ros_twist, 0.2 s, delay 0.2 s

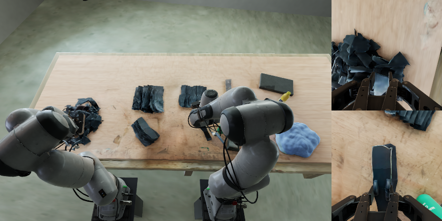R 418 -232 57, 0 -2 -100, 35 -94 2, 35. L 340 575 91, 18 1 -98, -98 -9 -18, 34. Camera -174 -15 1178, 53 2 -85, 2 -100 -1

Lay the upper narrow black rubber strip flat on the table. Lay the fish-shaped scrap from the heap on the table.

right_twist: {linear: {x: 0.000, y: 0.000, z: 0.000}, angular: {x: 0.00, y: 0.00, z: 0.00}}
right_gripper: {position: 0.000}
left_twist: {linear: {x: 0.005, y: 0.000, z: -0.004}, angular: {x: 0.00, y: 0.00, z: 0.00}}
left_gripper: {position: 0.000}
